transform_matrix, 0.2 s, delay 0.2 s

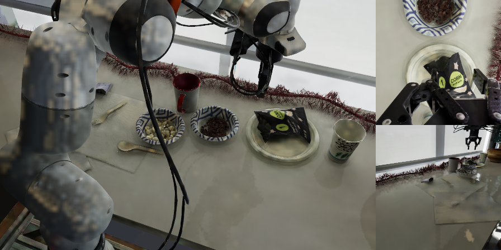R 583 -263 172, -4 1 -100, 99 15 -3, 60. Camera -268 -374 912, 63 25 -73, 37 -93 0
matrix: -0.148 0.988 -0.037 0.583 0.989 0.148 0.015 -0.263 0.020 -0.035 -0.999 0.172; gripper: 0.060

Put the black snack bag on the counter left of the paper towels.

matrix: -0.131 0.991 -0.016 0.596 0.991 0.131 0.005 -0.275 0.007 -0.015 -1.000 0.153
